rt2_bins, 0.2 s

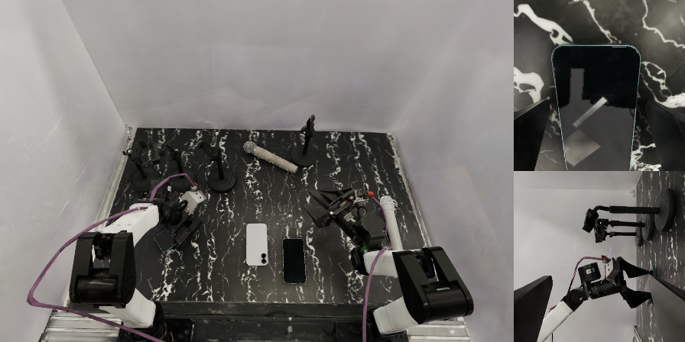R 347 -141 177, 80 60 0, -1 1 -100, 90. L 316 281 21, 31 -31 -90, -73 -68 -2, 90. Camera -82 36 943, 57 -1 -82, 1 -100 2

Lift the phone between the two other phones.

0 128 128 128 128 128 128 1 128 128 128 129 128 130 1
